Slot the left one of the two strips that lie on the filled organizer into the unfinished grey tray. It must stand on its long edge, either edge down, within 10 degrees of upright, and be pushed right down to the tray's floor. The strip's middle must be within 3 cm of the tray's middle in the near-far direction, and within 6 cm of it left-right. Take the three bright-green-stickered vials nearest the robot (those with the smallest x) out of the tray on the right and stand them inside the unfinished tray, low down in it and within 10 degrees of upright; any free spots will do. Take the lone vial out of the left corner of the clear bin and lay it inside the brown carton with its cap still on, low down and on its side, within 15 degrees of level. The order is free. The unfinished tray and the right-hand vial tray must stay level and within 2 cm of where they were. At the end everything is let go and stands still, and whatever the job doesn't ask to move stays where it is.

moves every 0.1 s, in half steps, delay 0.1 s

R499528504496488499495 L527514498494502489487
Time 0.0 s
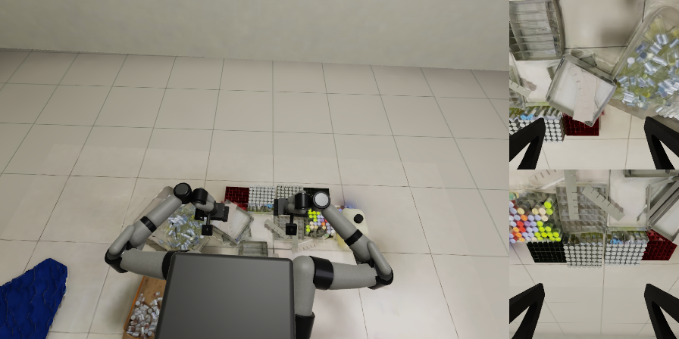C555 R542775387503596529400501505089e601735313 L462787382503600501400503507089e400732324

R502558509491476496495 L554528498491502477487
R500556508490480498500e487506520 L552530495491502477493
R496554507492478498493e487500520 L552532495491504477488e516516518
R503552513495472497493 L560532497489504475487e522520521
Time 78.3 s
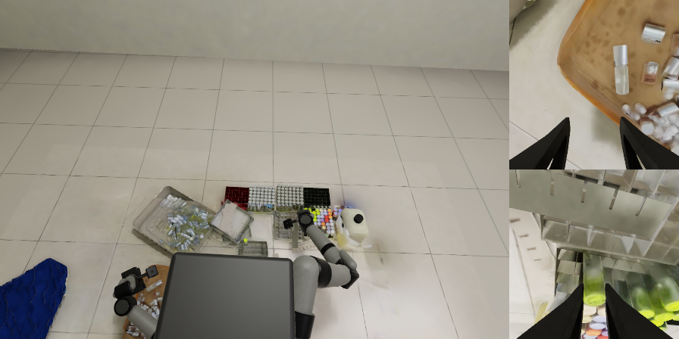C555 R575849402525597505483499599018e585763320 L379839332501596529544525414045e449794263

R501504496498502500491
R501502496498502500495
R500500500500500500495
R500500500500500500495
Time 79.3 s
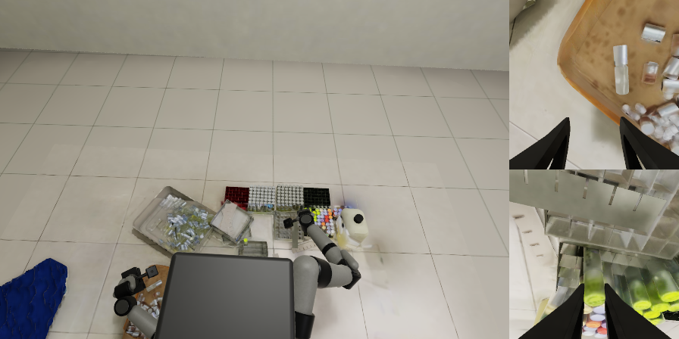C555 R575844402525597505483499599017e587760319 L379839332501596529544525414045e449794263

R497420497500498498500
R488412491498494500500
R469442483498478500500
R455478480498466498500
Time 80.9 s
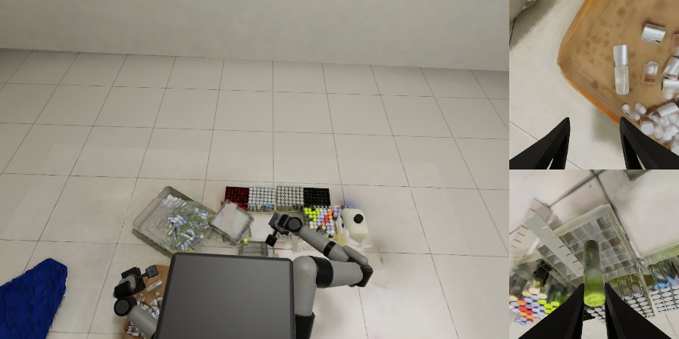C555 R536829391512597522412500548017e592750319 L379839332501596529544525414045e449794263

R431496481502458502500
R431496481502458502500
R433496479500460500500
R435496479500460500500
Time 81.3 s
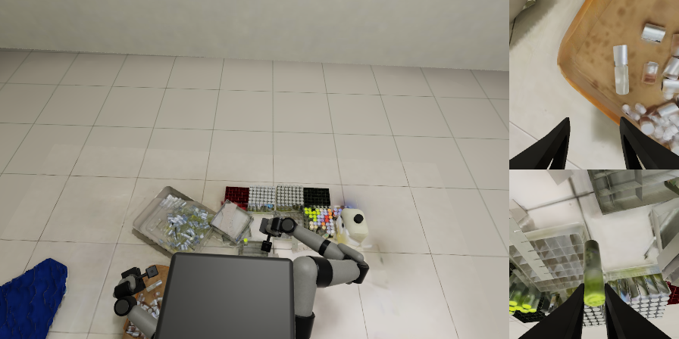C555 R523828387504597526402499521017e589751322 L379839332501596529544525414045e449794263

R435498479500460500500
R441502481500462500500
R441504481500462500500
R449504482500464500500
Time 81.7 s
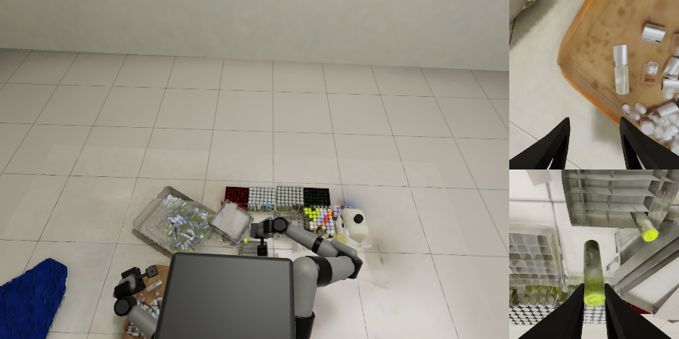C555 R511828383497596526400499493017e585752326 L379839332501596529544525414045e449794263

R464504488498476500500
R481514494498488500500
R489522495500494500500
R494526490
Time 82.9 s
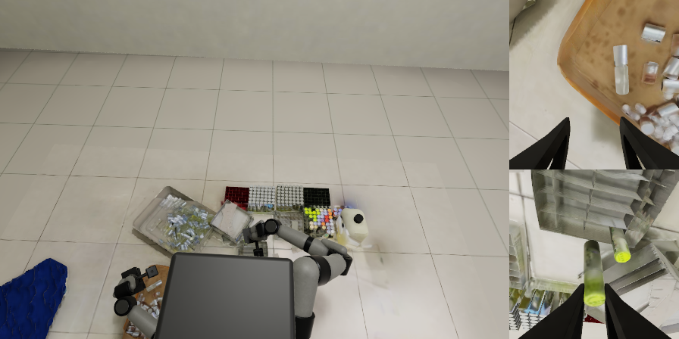C555 R504835383493596527402499479017e579756329 L379839332501596529544525414045e449794263

R500506492
R498504491
R500504492
R500506492
R500506492
R500506492
R500504492
R500504492
R499504494
R499504494
R499504494
R499504494
R499504494
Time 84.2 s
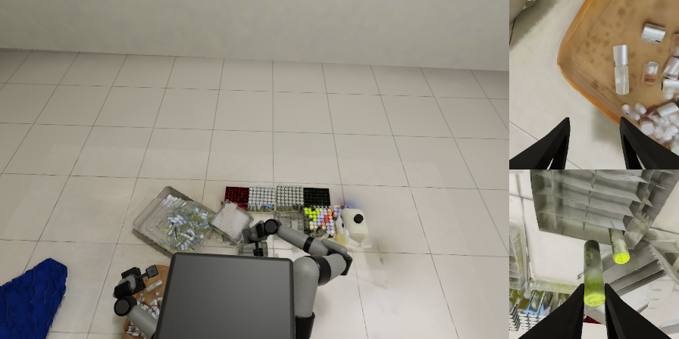C555 R504835382493596526402499478017e579757329 L379839332501596529544525414045e449794263

R501502496
hold
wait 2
R500506498496500501500
R500514498493500503500
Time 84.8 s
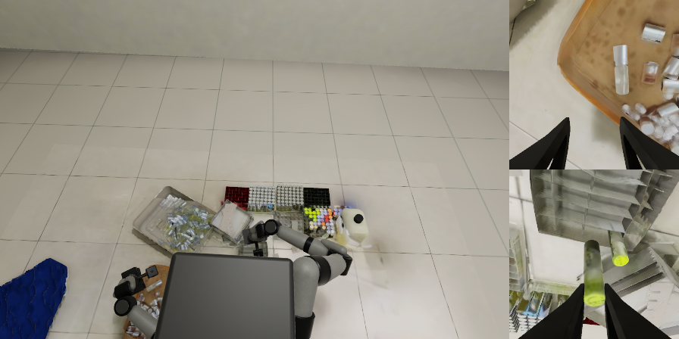C555 R504836381493597525402499478017e579757329 L379839332501596529544525414045e449794263

R500512500493500505500
R496512499495500503500
R495510503
R497508505499500504500
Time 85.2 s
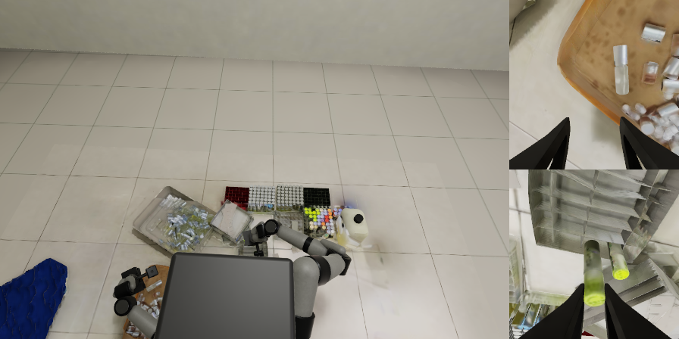C555 R504839380492597521403497477017e578758329 L379839332501596529544525414045e449794263

R498508508
R502510511
R500506508
R497502512
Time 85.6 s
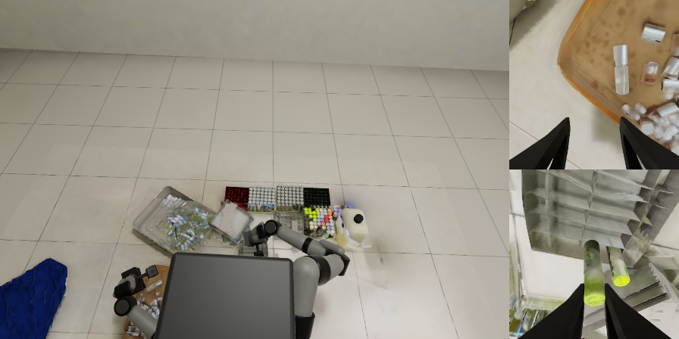C555 R504842380491598520403496477017e577759329 L379839332501596529544525414045e449794263

R500500518
R500502518
R501506513
R500500500
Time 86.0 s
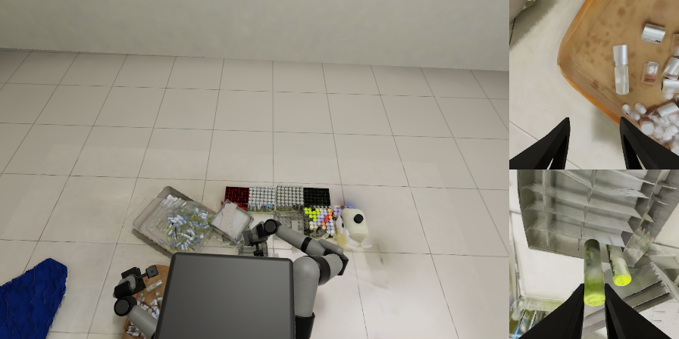C555 R504842382490597520403495477017e576759329 L379839332501596529544525414045e449794263

R500500500
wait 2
R500496500504500501500
R502492498510502502500
R502492502510502502500
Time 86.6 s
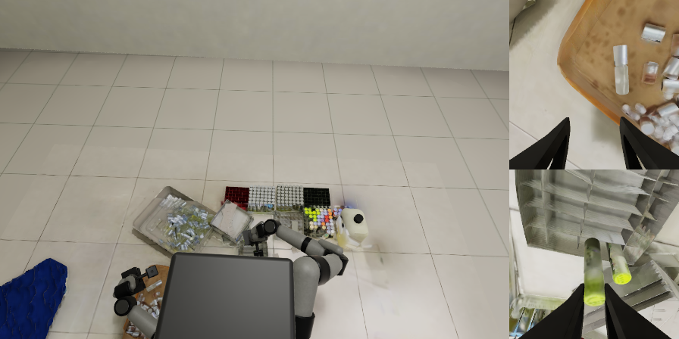C555 R503841382490597524403495477017e577759329 L379839332501596529544525414045e449794263

R503496503
R500498510
R499496514
R501500513
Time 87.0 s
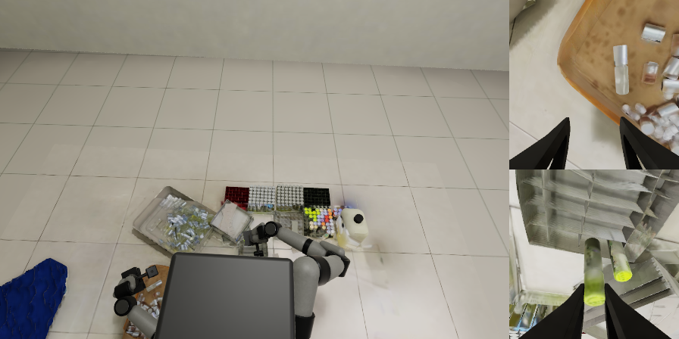C555 R504842382490596524403496477017e578759328 L379839332501596529544525414045e449794263

R500504508
R499506506
R499506506
R497510503
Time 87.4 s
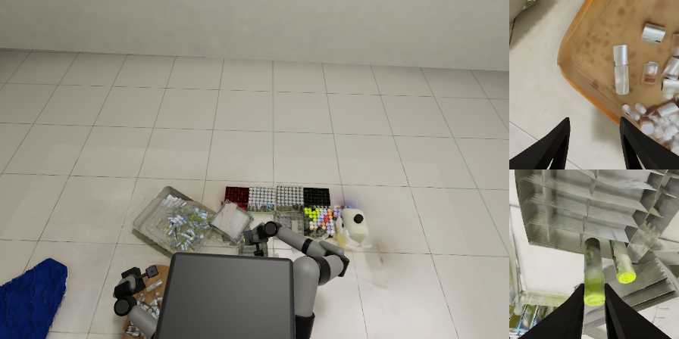C555 R504843383490596525403496477017e577760328 L379839332501596529544525414045e449794263

R500512502
R500510502
R498510502
R497512503
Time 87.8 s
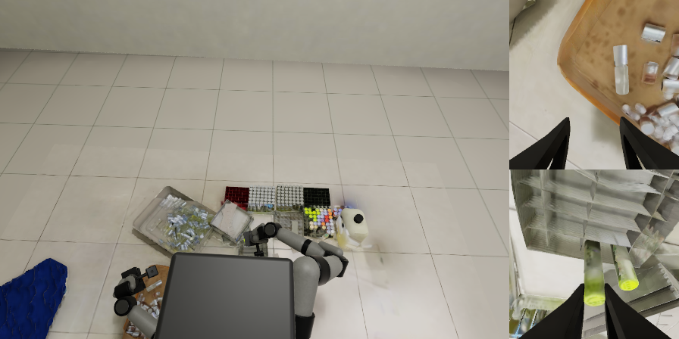C555 R504845383490596525403496477017e576761328 L379839332501596529544525414045e449794263

R497510503
R499512504
R497512503
R497510503
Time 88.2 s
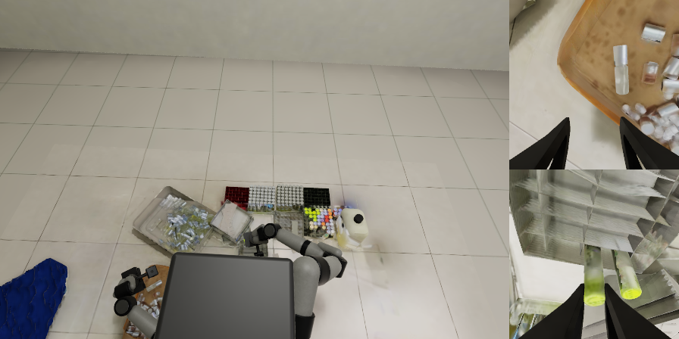C555 R504848382490596525403496477017e576762328 L379839332501596529544525414045e449794263

R497506505
R496508507
R499510506
R499510504
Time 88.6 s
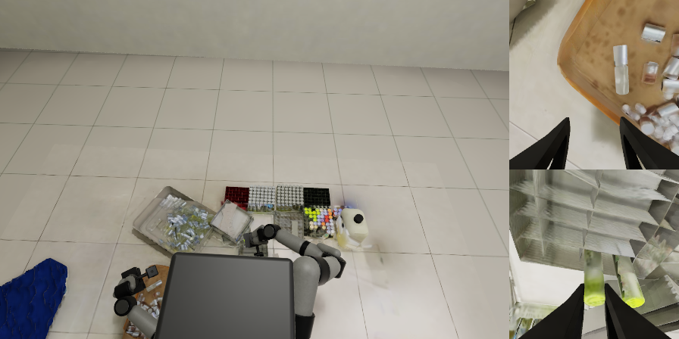C555 R504849383490596525403496476017e575763328 L379839332501596529544525414045e449794263

R500500500500500500500
hold
hold
hold
R500500500500500500514
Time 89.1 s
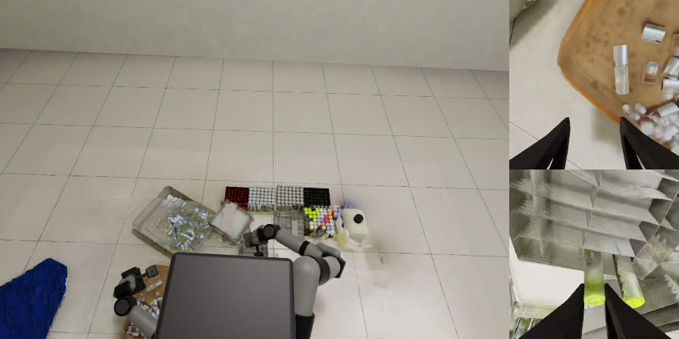C555 R504849383490596525403496476017e575763328 L379839332501596529544525414045e449794263

R500500500500500500510
R500500500500500500506
hold
hold
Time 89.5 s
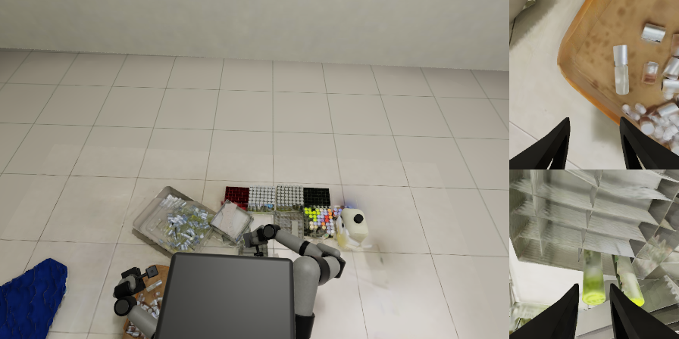C555 R504849383490596525403496476027e576762328 L379839332501596529544525414045e449794263

hold
R500466500
R502432502
R515426514502510498500
R534442522505520497500
R552472524503532497500
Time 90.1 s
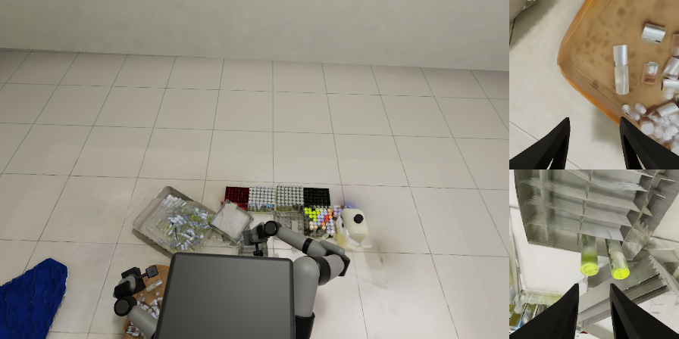C555 R505839382491596525402495482027e579758328 L379839332501596529544525414045e449794263

R558486527502538498500
R557492531502540498500
R554496522500540498500
R555494520500540498495
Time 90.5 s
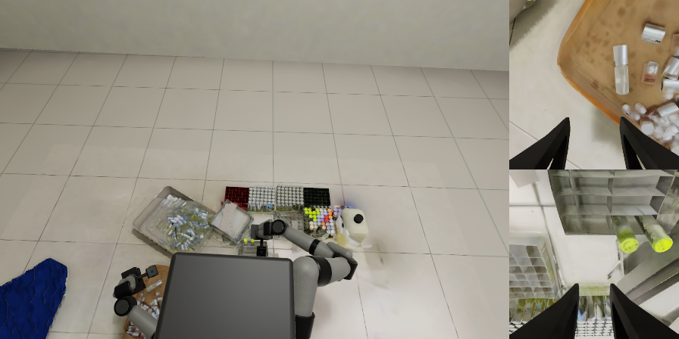C555 R516837387499596526400497509027e584756324 L379839332501596529544525414045e449794263

R556492525500540498495
R556494525500540498500
R554494524502540498500
R553494520502538498500
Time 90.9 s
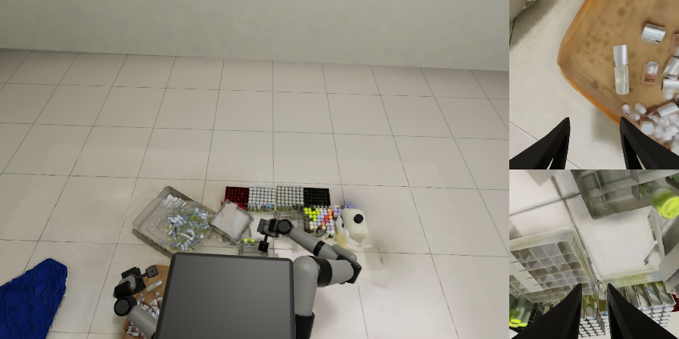C555 R527836392508596526407498536022e586756322 L379839332501596529544525414045e449794263

R555494520500538498500
R554492522500540498500
R554492524500540498500e503514488
R554494522500540498495e502514490
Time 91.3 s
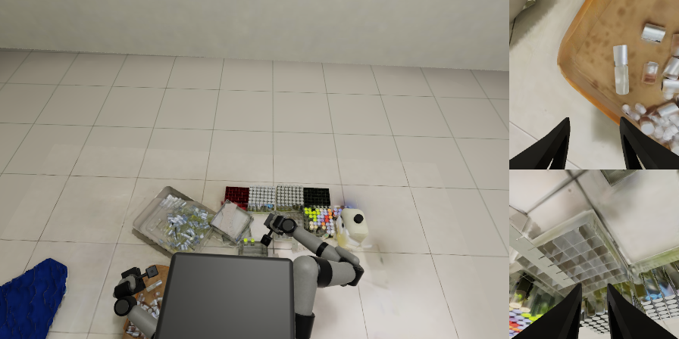C555 R538835396516596523420499560022e587757320 L379839332501596529544525414045e449794263

R553496518500540498495
R551498518500540498500
R556494525500540498500
R556498523500540498500
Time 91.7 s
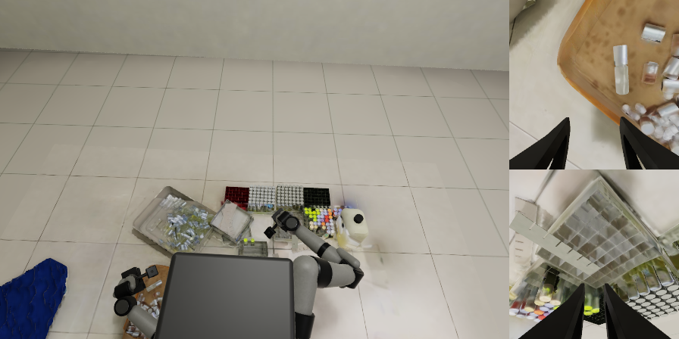C555 R548834400523596518440499580017e587759319 L379839332501596529544525414045e449794263

R551496521500540500500
R551496519500540500500
R553496522500540498500
R553496522500540498495e489492520
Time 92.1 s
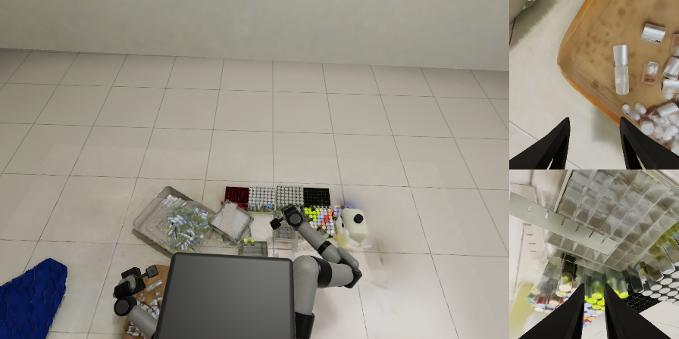C555 R559834404528595511464499593017e586760321 L379839332501596529544525414045e449794263

R549496521500540500495e489488524
R551490528502540498500
R543492528502540498500
R538516525502530500500
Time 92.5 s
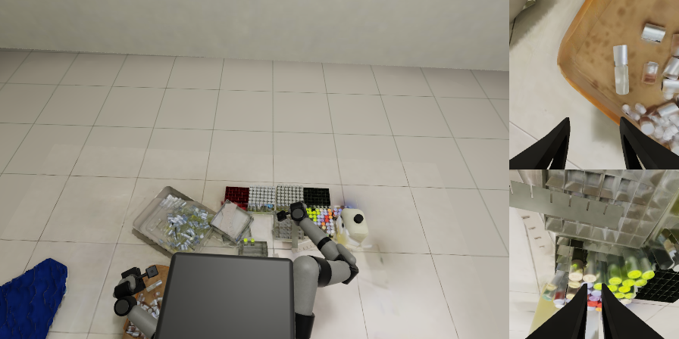C555 R569835407530595502492500600012e583760324 L379839332501596529544525414045e449794263

R530534521502518500500e474504525
R519530516502510498500e481498520
R508524512
R499520514
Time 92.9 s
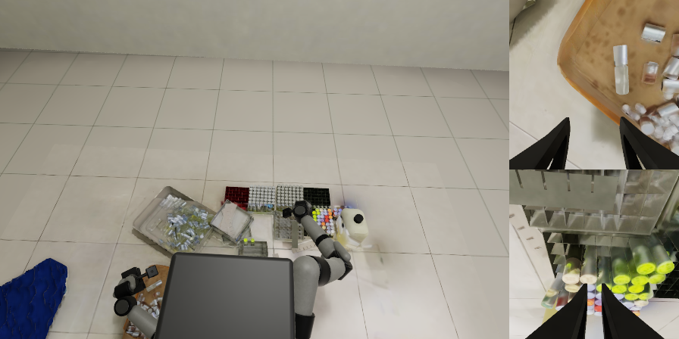C555 R574841409531595499502501600012e579761327 L379839332501596529544525414045e449794263

R502524511
R504522509
R503518507
R501514506
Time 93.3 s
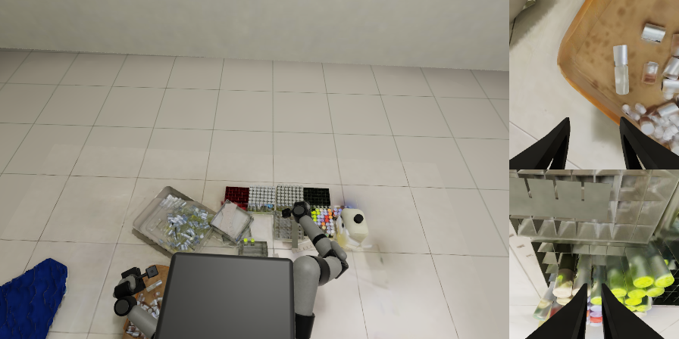C555 R574846410531595499502500600012e577763329 L379839332501596529544525414045e449794263

R501512506
R503512507
R503514507
R501510506
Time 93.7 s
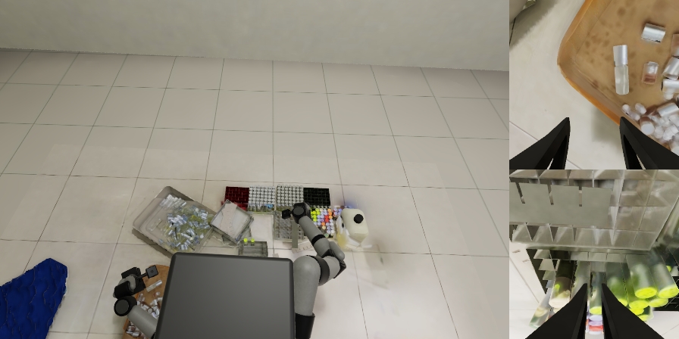C555 R575849410531595500501500600012e575764329 L379839332501596529544525414045e449794263

R501502506
R501498506
R503498507
R503498507
